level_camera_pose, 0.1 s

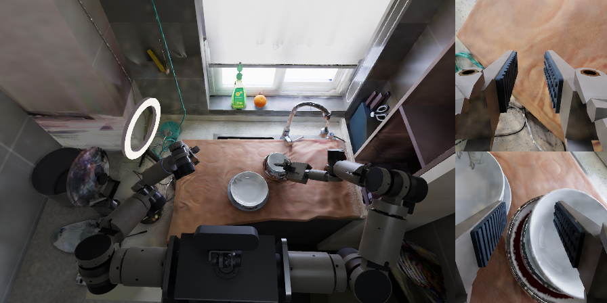R 206 1115 545, -62 65 44, 42 -20 88, 40. L -184 1091 595, 5 93 35, 63 24 -74, 23. Camera 1238, -2 87 50, 100 2 0
R552779386438565544542480588040 L454773399505593535563524426023

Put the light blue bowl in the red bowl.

R552775386438565544542480588040 L454773399505593535563524426024
